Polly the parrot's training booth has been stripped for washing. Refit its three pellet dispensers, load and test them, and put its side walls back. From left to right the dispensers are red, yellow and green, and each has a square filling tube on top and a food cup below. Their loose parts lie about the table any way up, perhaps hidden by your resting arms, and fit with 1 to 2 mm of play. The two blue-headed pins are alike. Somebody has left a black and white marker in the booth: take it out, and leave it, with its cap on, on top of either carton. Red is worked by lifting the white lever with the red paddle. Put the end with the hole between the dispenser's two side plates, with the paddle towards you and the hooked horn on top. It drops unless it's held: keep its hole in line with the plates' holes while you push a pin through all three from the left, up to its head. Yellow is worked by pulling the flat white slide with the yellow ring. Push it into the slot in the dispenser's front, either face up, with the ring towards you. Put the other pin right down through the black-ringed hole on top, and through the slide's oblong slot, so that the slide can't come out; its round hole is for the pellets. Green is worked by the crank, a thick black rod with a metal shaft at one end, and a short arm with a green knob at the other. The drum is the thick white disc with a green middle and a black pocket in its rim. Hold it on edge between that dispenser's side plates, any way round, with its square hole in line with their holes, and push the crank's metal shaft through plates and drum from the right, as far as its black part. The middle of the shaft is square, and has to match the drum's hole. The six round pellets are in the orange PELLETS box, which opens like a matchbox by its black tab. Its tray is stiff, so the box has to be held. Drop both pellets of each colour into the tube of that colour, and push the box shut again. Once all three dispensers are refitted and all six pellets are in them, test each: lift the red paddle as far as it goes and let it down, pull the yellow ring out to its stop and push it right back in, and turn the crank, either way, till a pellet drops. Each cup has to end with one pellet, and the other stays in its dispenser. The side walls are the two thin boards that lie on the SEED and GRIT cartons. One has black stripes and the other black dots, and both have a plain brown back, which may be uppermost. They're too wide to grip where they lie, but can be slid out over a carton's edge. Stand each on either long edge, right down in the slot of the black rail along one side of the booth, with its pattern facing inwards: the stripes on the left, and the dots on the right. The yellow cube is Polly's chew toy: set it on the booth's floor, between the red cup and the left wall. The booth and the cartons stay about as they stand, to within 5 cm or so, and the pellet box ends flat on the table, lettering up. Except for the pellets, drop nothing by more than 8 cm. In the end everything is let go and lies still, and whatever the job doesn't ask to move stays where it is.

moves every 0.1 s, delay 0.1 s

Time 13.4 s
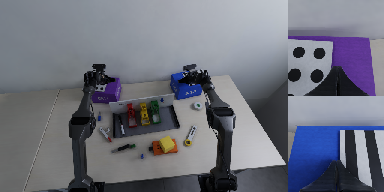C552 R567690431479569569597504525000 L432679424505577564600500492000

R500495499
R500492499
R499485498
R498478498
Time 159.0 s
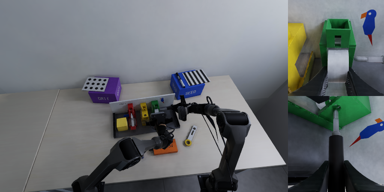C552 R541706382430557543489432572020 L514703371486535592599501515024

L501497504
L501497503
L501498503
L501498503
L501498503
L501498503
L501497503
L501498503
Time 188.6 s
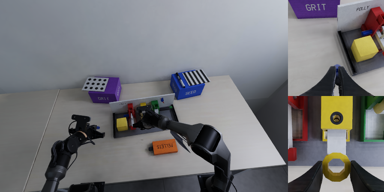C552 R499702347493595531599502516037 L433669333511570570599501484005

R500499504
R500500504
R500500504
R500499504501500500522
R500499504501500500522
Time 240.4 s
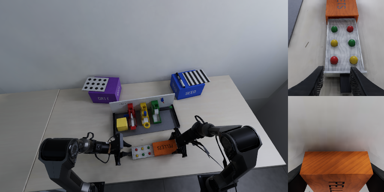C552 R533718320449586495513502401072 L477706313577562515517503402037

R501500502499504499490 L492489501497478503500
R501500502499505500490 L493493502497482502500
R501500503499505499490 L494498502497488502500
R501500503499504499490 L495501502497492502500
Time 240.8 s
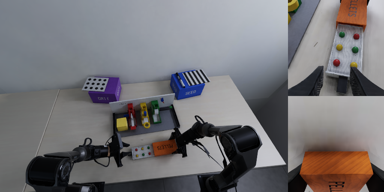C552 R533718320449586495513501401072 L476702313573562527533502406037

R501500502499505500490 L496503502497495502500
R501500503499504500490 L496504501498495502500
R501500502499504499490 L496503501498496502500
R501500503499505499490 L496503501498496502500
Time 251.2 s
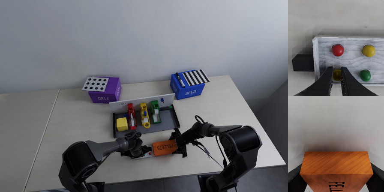C552 R533718320449586495513501401072 L483718311500600500599500515012

R501500503499505500490 L498498499500500501506
R501500503499504500490 L498494499
R501500503499504499490 L498488499
R501500503499505499490 L498482500
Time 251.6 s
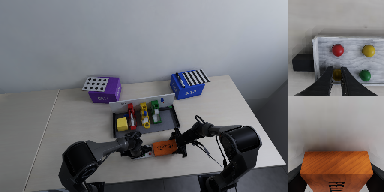C552 R533718320449586495513501401072 L483718310500600500599500515012

R501500503499505500490 L499478501
R501500503499504500490 L501476502
R501500503499505499490 L502481503
R501500503499505499490 L501487504
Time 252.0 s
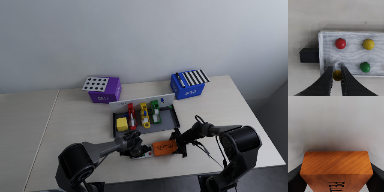C552 R533718320449586495513501401072 L483714310499600499599501515012

R501500503499505500490 L501490504
R501500503500504500490 L501491504
R501500503499504499490 L501491504
R501500503499505499490 L502491504
R501500503499505500490 L502491504
R501500503499504500490 L502491504
R501500503499505499490 L502491504
R501500503499505499490 L501491504
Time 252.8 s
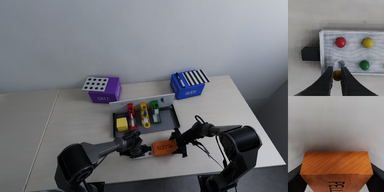C552 R533718320449586495513501401072 L483713310499600499599501515012

R501500503499505500490 L501493503
R501500503500504500490 L500496502
R501500503499505499490 L500497502
R501500503499505499490 L500497502
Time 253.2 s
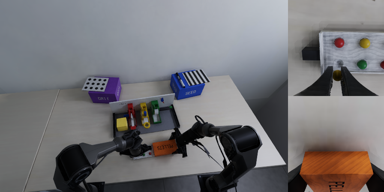C552 R533718320449586495513501401072 L483712310499600500599501515012

R501500503499505500490 L500498502
R501500503500504500490 L500498502
R501500503499505499490 L500498502
R501500503499505499490 L500497502
R501500503499505500490 L500497502
R501500503499504500490 L500498501
R501500503499505499490 L501498501
R501500503499505499490 L501498501
R500500503499505500490
R500500503500504500490
R501500503499504499490
R501500503499505499490 L502490508502503497500
R500500503499505500490 L503482514504506494500
R501500503500504500490 L510472529508513492500
R501500503500504499490 L515466541511517490500
R501500503499505499490 L520465555514520491500
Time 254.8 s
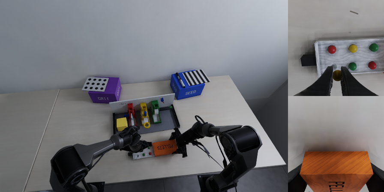C552 R533718320449586495513501401072 L486704318507599508600492505012

R501500503499505500490 L522466563515522492500
R501500503499505500490 L520466568516522495500
R501500503499505499490 L517469569517522497500
R501500503499505499490 L511469568518522499500
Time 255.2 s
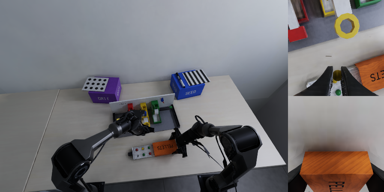C552 R533718320449586495513501401072 L493690341519595523597486480012

R501500503499505500490 L506468568519522501500
R500500503500504500490 L505477568517520503500
R501500503499505499490 L505486567515517504500
R501500503499505499490 L504500555511513504500
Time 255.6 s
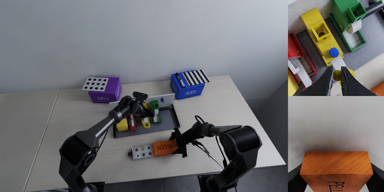C552 R533718320449586495513501401072 L495680363524590537590494457012

R500500503499505500490 L503509545507510504500
R500500503500504500490 L503516528504507503500
R501500503499504499490 L503518517503504502500
R501500503499505499490 L503519508
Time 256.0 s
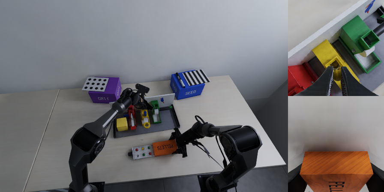C552 R533718320449586495513501401072 L496684374523589540586500449012

R500500503499505500490 L502518506
R500500503500504500490 L501515504
R501500503499505499490 L501511502
R501500503499505499490 L501507502
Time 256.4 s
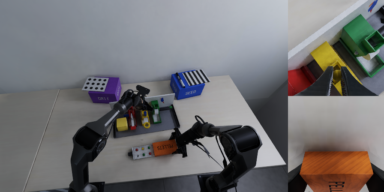C552 R533718320449586495513501401072 L496687375523588541586501449012

R500500503499505500490 L501505502
R501500503500504500490 L501505502
R501500503500504499490 L501505501
R501500503499505499490 L501505502
R500500503499505500490 L501505502
R501500503499505500490 L501505502
R501500503499505499490 L500505502
R501500503499505499490 L501505502
R500500503499505500490 L500505501
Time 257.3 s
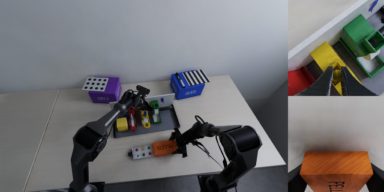C552 R533718320449586495513501401072 L496687375524588541586501449012

R500500503500504500490 L500504500
R501500503499504499490 L500504500
R501500503499505499490 L500504501
R500500503499505500490 L500503501
R500500503500504500490 L501503501
R501500503499505499490 L500503501
R501500503499505499490 L501503501
R500500503499505500490 L501503501
R501500503500504500490 L500503501
R501500503500504499490 L500503501
R501500503499505499490 L501503501
R500500503499505500490 L500503501500501500514
R501500503499505500490 L500503501500501500512
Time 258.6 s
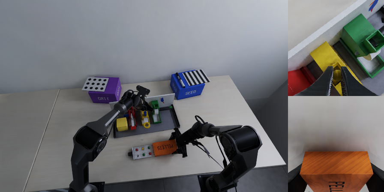C552 R533718320449586495513501401072 L496688375523588541586501449017

R501500503499505499490 L500503501500501500507
R500500503499505499490 L500503501
R500500503499505500490 L500503501
R501500503500505500490 L500503501
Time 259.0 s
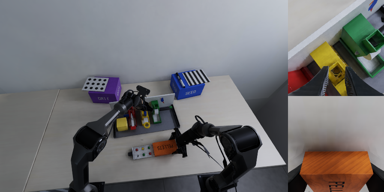C552 R533718320449586495513501401072 L496688375524588541585501448024

R501500503500505499490 L500503501
R501500503499504499490 L500503501
R501500503499504499490 L500491500
R501500503499505500490 L500480499
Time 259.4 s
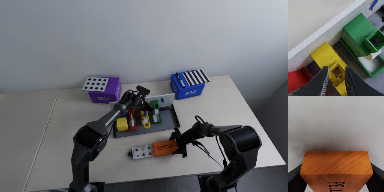C552 R533718320449586495513501401072 L496688375524588541585501448024

R500500503500505500490 L498477484497496498500
R500500503499505499490 L496476469494493497500
R501500503499504499490 L492487449489487497500
R501500503499505499490 L489500434484483497500
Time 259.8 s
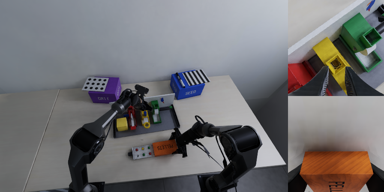C552 R533718320449586495513501401072 L494682369523589538589497454024

R501500503500505500490 L490519427480479499500
R501500503500504500490 L490531428479477501500
R501500503499505499490 L488537431479476504500
R501500503499504499490 L485538432479476506500
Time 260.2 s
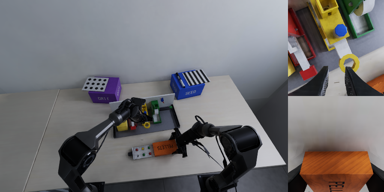C552 R533718320449586495513501401072 L491692346516596522597488478024

R500500503499505500490 L482533437482476508500
R500500503500504500490 L480529442484477509500
R501500503499505499490 L481522452488481508500
R501500503499505499490 L482516460491485508500
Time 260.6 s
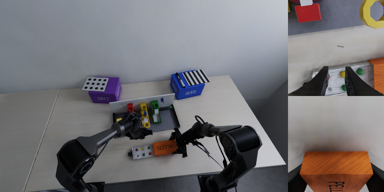C552 R533718320449586495513501401072 L485703327505600505600495505024

R500500503499505499490 L486509472494490506500
R500500503500504500490 L490505480496493504500
R501500503500505500490 L494501488498496503500
R501500503499505499490 L496499493
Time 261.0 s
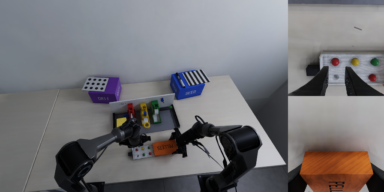C552 R533718319449586495513501401072 L482707320501600501599499515024

R501500503499504499490 L497498495
R500500503499505499490 L497498496
R501500503500505499490 L497498496
R501500503500504500490 L497498496
R501500504500505499490 L497498496
R501500503499505499490 L497498496
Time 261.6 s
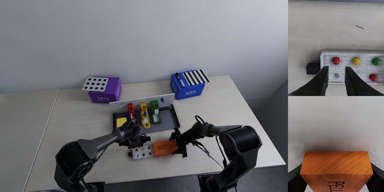C552 R533718319449586495513501401072 L482706320501600501599499516024

R501500503499505499490 L497498496
R501500504499505500490 L498499498
R501500503500504500490
R500500503500504499490
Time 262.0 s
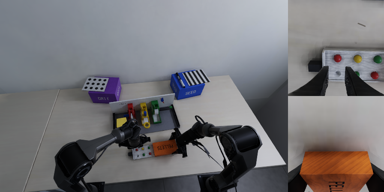C552 R533718319449586495513501401072 L482706319500600500599500516024

R500500503499505499490
R501500503499505499490 L500509500
R501500504499505499490 L501516500
R501500504500505500490 L502517500
R501500504500505500490 L503518501
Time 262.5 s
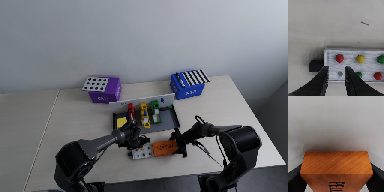C552 R533718319449586495513501401072 L481709318499600499599501516024

R501500503499505499490 L503517502
R501500503499504499490 L503516502
R500500503499505499490 L502514502
R500500503500505499490 L502513501
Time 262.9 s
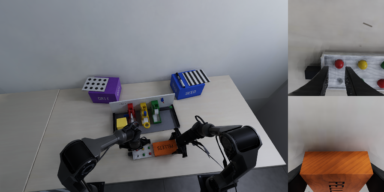C552 R533718319449586495513501401072 L482713318499600500599501515024

R501500503500504500490 L502511501
R501500504500505499490 L502511501
R501500504499505499490 L502511501
R501500503499505499490 L502510501
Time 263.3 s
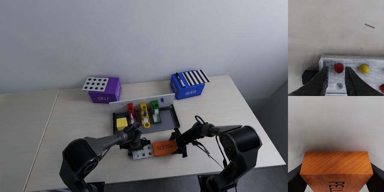C552 R533718319449586495513501401072 L482715318499600500599501515024

R501500504499505500490 L502508501
R501500503500504500490 L501506500
R500500503500504499490 L501504500
R500500503499505499490 L501504500
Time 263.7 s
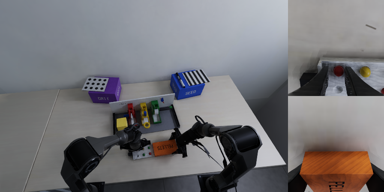C552 R533718319449586495513501401072 L482716318499600500599501515024

R501500503499505499490 L502503501
R501500504499505499490 L502503501
R501500504500505500490 L502504501
R501500504500505500490 L502503501
R501500503499505499490 L502503501
R501500503499504499490 L502503501
R500500503499505499490 L502503501
R500500503500505499490 L502503501
R501500503500504500490 L502503501
R501500504500505499490 L501502501
R501500504499505499490
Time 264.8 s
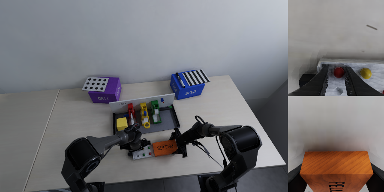C552 R533718319449586495513501401072 L482717319499600500599501515024

R501500503499505499490
R501500504499505500490
R501500504500504500490 L500502500
R500500503500504499490 L500504500
R500500503499505499490 L500505500
R501500503499505499490 L500505499
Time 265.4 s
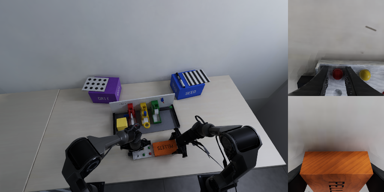C552 R533718319449586495513501401072 L482718319499600500599501515024

R501500504499505499490 L500504499
R501500504500505500490 L500503499
R501500504500505500490 L500503499500500500495
R501500503499505499490 L500503499500500500495
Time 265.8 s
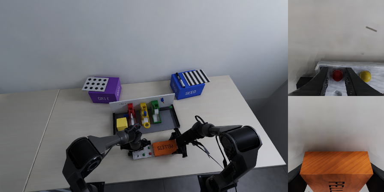C552 R533718319449586495513501401072 L482718319499600501599501515022

R501500503499504499490 L499503499500500500492
R500500503499505499490 L498503499499500500492
R500500503500504500490 L497503498499500501492
R501500503500504500490 L498503499499500501494
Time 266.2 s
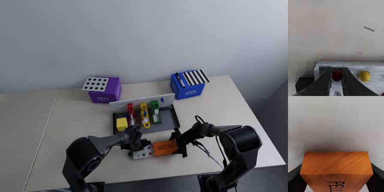C552 R533718319449586495513501401072 L483718319499600501599500515013

R501500504499505499490 L498503499499499501495
R501500503499504499490 L498503499499500500495
R500500503499505499490 L498503498499500500495
R500500503500505500490 L498499498499500501506
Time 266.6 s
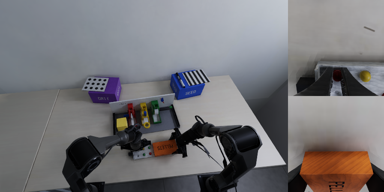C552 R533718319449586495513501401072 L483718319499600501599500515012

R501500504500504500490 L498495499
R501500504499505499490 L498489498
R501500503500504499490 L499483499
R500500503499505499490 L499479500
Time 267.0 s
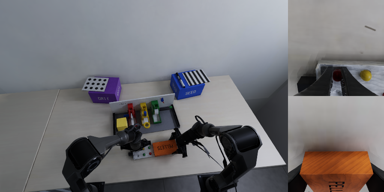C552 R533718319449586495513501401072 L482717319499600500599501515012

R501500503499505499490 L500478501
R501500504499505499490 L500484502
R501500504500505500490 L500490502
R501500504500505500490 L500493502
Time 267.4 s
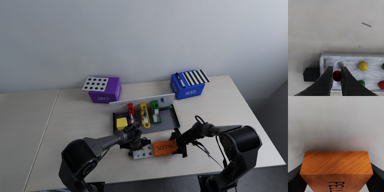C552 R533718319449586495513501401072 L482713318499600500599501515012

R500500503499505499490 L501494502
R501500503499504499490 L501494502
R501500503499505499490 L501494502
R501500504500505500490 L501494502
R500500504500504500490 L500494502
R500500503499505499490 L500495502
R501500503499504499490 L500497501
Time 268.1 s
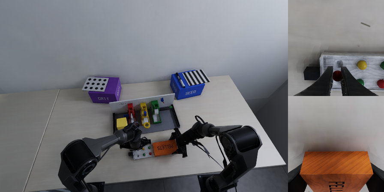C552 R533718319449586495513501401072 L482712318499600500599501515012

R501500503499505499490 L500498501
R501500504500505500490 L500498501
R500500504500504500490 L500498501
R500500503499505499490 L500498501
R501500503499504499490 L500498501
R501500503499505500490
R501500504500505500490
R500500503500505499490
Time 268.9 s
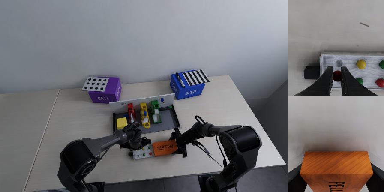C552 R533718319449586495513501401072 L482712318499600500599501515012

R500500503499504499490
R501500503499504499490
R501500504499505500490 L502495509502503498500
R501500504500505500490 L503490519504506496500
R500500503500505499490 L503480536509512493500
R500500503499505499490 L502472548513516491500
R501500503499504499490 L499463558517519491500
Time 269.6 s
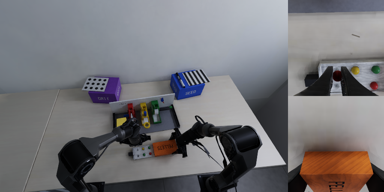C552 R533718319449586495513501401072 L483706327505600507600495506012

R501500504500505500490 L496458564520521492500
R501500504500505500490 L491454566523522495500
R500500503499505499490 L486453566524522497500
R501500503499504499490 L486461566522520500500
